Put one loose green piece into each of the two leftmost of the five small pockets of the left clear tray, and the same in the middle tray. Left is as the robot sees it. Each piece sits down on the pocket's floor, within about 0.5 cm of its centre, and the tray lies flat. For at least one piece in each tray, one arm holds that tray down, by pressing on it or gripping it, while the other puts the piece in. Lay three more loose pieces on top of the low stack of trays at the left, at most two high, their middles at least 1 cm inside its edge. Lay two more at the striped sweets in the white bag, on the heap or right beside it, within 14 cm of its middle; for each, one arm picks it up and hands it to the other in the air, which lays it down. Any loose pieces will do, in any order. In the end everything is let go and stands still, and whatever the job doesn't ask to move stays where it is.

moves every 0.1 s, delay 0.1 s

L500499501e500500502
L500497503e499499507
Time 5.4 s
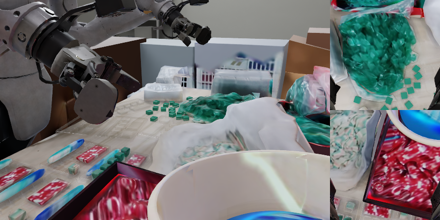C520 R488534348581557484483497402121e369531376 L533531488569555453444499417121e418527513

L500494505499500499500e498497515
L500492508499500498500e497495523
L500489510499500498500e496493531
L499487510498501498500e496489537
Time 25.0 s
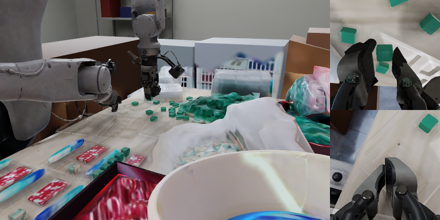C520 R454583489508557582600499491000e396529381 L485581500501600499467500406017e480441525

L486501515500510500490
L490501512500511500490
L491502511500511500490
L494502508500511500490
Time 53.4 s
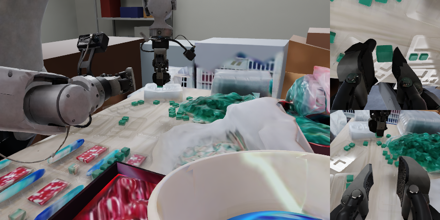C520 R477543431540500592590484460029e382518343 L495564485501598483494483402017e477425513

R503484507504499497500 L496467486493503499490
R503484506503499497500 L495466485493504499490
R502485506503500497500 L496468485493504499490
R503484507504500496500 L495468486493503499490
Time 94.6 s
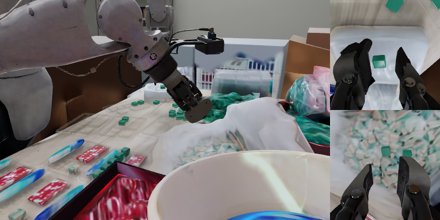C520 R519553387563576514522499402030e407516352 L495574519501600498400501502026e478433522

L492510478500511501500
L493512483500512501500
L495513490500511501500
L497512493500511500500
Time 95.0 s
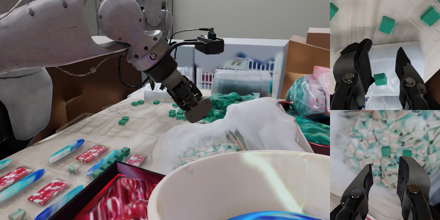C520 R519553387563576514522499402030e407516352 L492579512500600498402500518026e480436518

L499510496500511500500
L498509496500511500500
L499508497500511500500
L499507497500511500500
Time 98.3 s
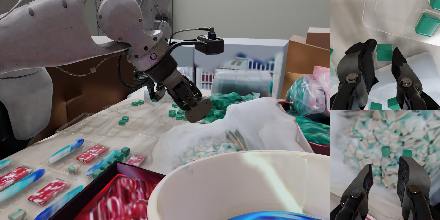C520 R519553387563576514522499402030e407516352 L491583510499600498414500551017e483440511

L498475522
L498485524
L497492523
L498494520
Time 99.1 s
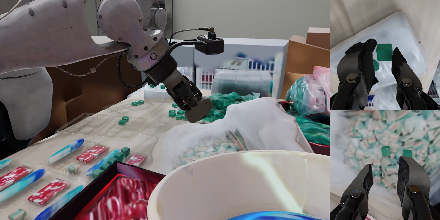C520 R519553387563576514522499402030e407516352 L488576524499600499414500551017e480433517

L500500507
L501501506
L501502506
L500503505
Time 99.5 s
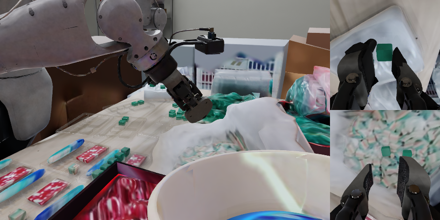C520 R519553387563576514522499402030e407516352 L487576527500600498414500551017e479433518

L500503505
L501503505
L501502504
L501501502
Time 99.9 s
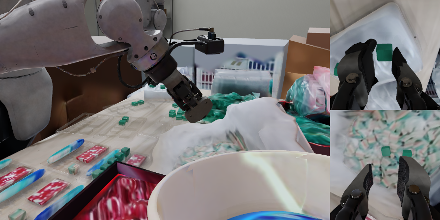C520 R519553387563576514522499402030e407516352 L487577529499600498414500551017e479434519

hold
hold
L501500500500500500514
L501500500500500500514
L501500500500500500512
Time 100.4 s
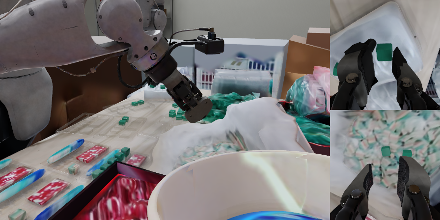C520 R519553387563576514522499402030e407516352 L487577529500600498414500551022e480434519

hold
hold
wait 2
L500493500
L500485500
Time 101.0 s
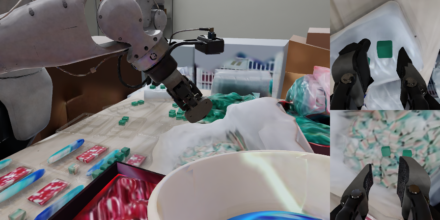C520 R519553387563576514522499402030e407516352 L487577529499600498414500551029e479433519

L501474498
L501468495
L502470493
L503474492
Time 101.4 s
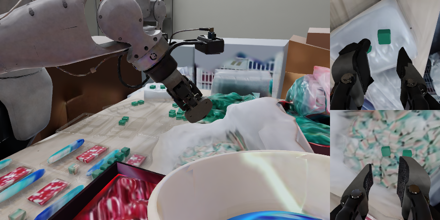C520 R519553387563576514522499402030e407516352 L487566528499600499414500551029e476425518

L502485495
L502494498
hold
hold
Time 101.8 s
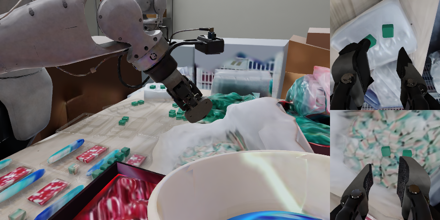C520 R519553387563576514522499402030e407516352 L487563527499600499414500551029e474420517

hold
hold
hold
hold
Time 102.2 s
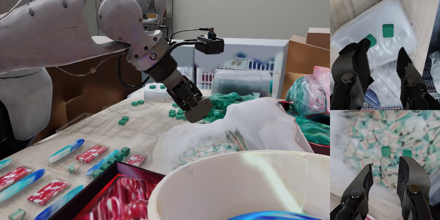C520 R519553387563576514522499402030e407516352 L488562527500600498414500551029e474420517

hold
hold
hold
hold
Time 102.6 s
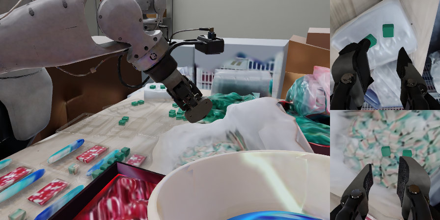C520 R519553387563576514522499402030e407516352 L488562527500600498414500551029e474420517

hold
hold
hold
hold
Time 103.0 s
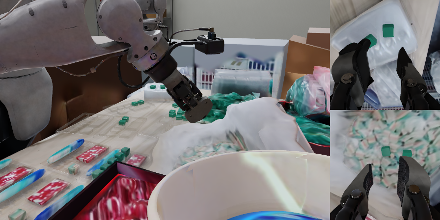C520 R519553387563576514522499402030e407516352 L488562527500600498414500551029e474420517

done
